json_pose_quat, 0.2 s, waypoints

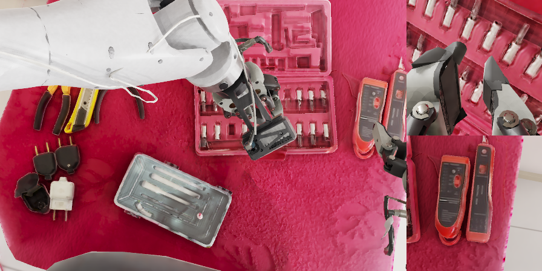R 450 -230 163, 80 15 -59, 18 -98 0, 121. L 434 -24 61, -7 -56 -83, -63 67 -40, 11. Camera 197 8 956, 19 6 -98, 29 -96 0
{"right": {"position": [0.450, -0.230, 0.163], "rotation": [0.041, -0.887, -0.080, -0.453], "gripper": 0.121}, "left": {"position": [0.434, -0.024, 0.061], "rotation": [0.130, 0.308, -0.904, 0.265], "gripper": 0.011}}

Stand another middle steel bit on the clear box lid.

{"left": {"position": [0.445, -0.027, 0.054], "rotation": [0.083, 0.275, -0.929, 0.233]}}
